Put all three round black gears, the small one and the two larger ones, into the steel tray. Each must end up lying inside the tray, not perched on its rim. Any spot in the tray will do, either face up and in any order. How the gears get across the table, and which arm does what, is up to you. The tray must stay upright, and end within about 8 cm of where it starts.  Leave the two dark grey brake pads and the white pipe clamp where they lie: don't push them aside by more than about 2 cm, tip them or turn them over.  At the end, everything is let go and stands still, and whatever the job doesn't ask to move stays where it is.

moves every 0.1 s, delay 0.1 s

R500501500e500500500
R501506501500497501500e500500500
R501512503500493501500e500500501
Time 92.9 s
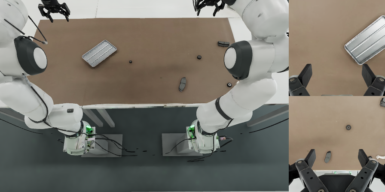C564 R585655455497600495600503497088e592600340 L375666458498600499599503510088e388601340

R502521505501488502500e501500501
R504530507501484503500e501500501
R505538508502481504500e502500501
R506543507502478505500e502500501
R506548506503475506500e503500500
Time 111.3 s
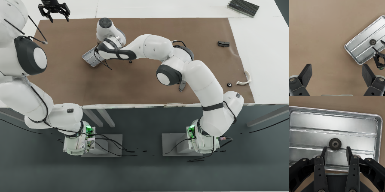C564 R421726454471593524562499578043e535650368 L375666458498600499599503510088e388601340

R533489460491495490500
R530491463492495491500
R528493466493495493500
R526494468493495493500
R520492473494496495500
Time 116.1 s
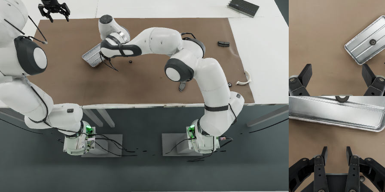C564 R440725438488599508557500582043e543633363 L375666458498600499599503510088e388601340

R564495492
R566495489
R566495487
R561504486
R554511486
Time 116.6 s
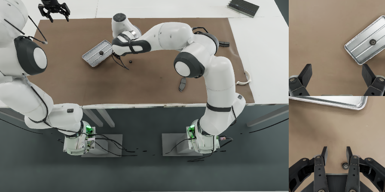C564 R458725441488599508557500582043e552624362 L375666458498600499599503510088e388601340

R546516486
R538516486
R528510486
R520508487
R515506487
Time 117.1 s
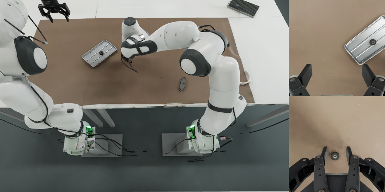C564 R470731441489599508557500582043e556620361 L375666458498600499599503510088e388601340

R512503488
R511503489
R511504490
R510504490
R510505490
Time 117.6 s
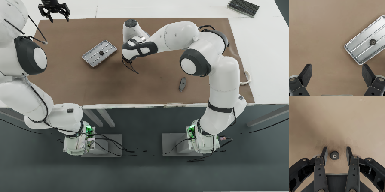C564 R471734441489599508557500582043e557620361 L375666458498600499599503510088e388601340

R509504491
R509504491
R508504492
R508504492
R508505492
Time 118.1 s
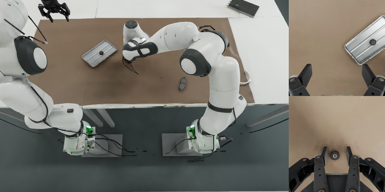C564 R471735440489599508557500582043e557620361 L375666458498600499599503510088e388601340

R507505493
R507505493
R507505493
R507506493
R507507493
R507507493
R507507493
R507507493
R507507493
R507507493
R507507492
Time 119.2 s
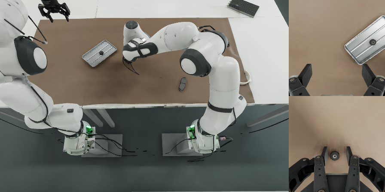C564 R471735440488599508557500582043e557619361 L375666458498600499599503510088e388601340

R507507492
R507507492
R507500492
R507492492
R507495492
R507497492
R507497492
R507497492
R507497492
R507497492
R507497492
R506497493
R504497496
R502497498
R500498501
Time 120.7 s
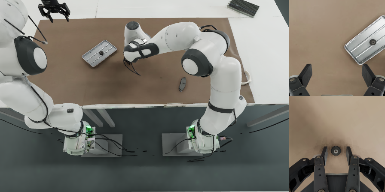C564 R473735438489599508557500582043e558618359 L375666458498600499599503510088e388601340

R499499502
R498500503
R499500502
R499500502
R499500502
R499500502
R499500502
R498500502
R498500501
R498500501
R498500501
R498500501
R498500501
R498500501
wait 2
R499502500
R499502500
R499502500499500500460
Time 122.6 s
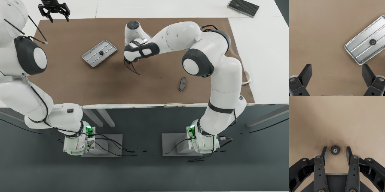C564 R473734438488599508557500582043e558618359 L375666458498600499599503510088e388601340

R499502500499500500460
R499502500499500500460
R500502500500500499474
R500502500500500499481
R500502500500500499481
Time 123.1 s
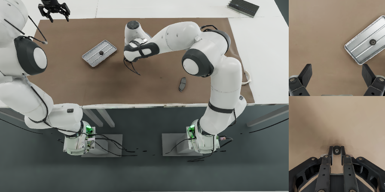C564 R473734438488599508557500582020e558618359 L375666458498600499599503510088e388601340

R500502500500500499481
hold
hold
hold
hold
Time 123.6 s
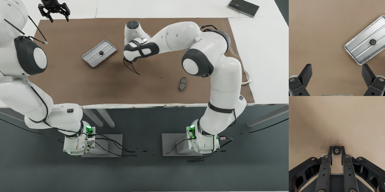C564 R473734438489599508557500582020e558618359 L375666458498600499599503510088e388601340

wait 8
R500494500
R500486500
R500477500
R500469501
R489456508502502502490
R480444515503503503490
R470450520504504504490
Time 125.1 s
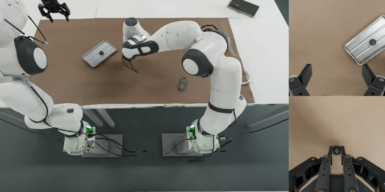C564 R470729440488599508557500582020e557618359 L375666458498600499599503510088e388601340

R465461522504505505490
R461476524504506505490
R459489528504506505490
R457496531505506505490
R457497534505506505490
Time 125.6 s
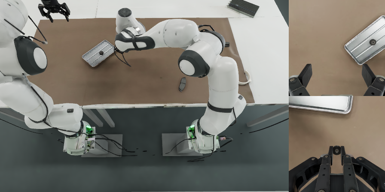C564 R457718447482598512560501580020e554622361 L375666458498600499599503510088e388601340

R457497535506506505490
R456495536506506505490
R457494537507506505490
R459501535507506504490
R464506532506506503490
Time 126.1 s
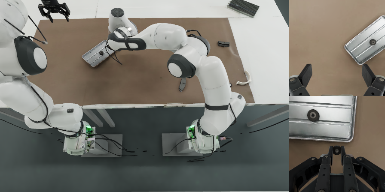C564 R442721456476596517564502577020e545635367 L375666458498600499599503510088e388601340

R473505526505505502490
R482508521505503501490
R489507516504503500490
R494504513504502500490
R496502511504502500490
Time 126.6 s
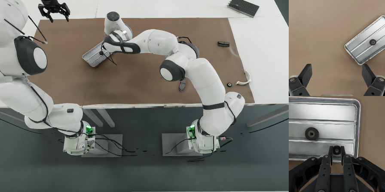C564 R434728462474595519566503575020e539648371 L375666458498600499599503510088e388601340

R498499509504502500490
R498498509504502500490
R498494509504502500490
R498495508504502500490
R499498508504502500490
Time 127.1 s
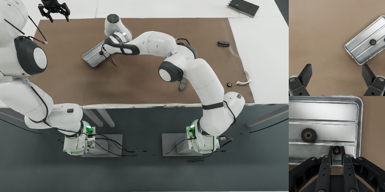C564 R433732462474595519566503575020e538651372 L375666458498600499599503510088e388601340

R499500508504502500490
R499501508504502500490
R499502507504502500490
R499503507504502500490
R500503507504502500490
R500503507504502500490
R500503507503502500490
R500503506503502499490
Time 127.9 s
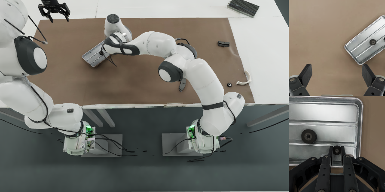C564 R433732463474595520566502575020e538651372 L375666458498600499599503510088e388601340

R501503506503502499490
R501503506503502499490
R501503506503502499490
R501503506503502499490
R501499506503502499514
R501496506503502499514
R501493506503502499514
R501491506503502499507
R500480507504502500500
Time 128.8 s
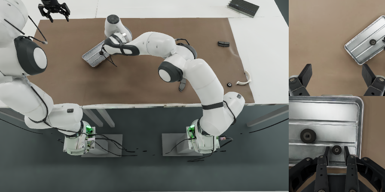C564 R433733463474595519566502575034e538651372 L375666458498600499599503510088e388601340

R500472507503502500500
R506459505503502499500
R513449502503502499500
R528453496502502498523
R542460490501501498523
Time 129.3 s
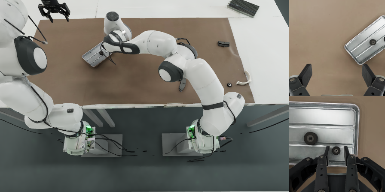C564 R433725464473594521566502575034e540648371 L375666458498600499599503510088e388601340

R554470485500501497522
R562478481500500497509
R565483479
R565485476
R565487474500499499500
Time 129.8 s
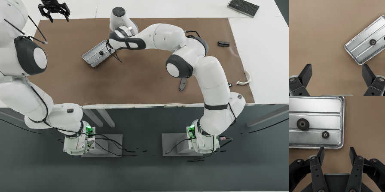C564 R446721462476595521567500574057e546635368 L375666458498600499599503510088e388601340

R564487472499499499500
R563486472
R562486472499498500500
R561486472
R560486471
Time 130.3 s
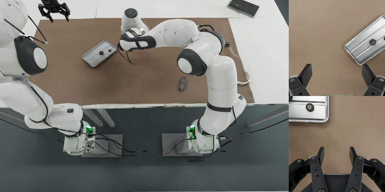C564 R465721458480596520566498575057e556622363 L375666458498600499599503510088e388601340

R559486471499499502500
R559486471
R559486471499499501500
R559486472
R559487471
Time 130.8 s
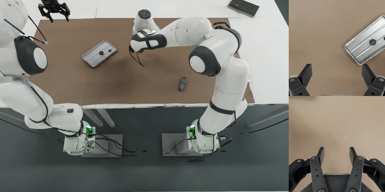C564 R483720453481596518565499576057e565613357 L375666458498600499599503510088e388601340

R558487472500499502500
R558487471
R558487472500499501500
R558487472
R558488472
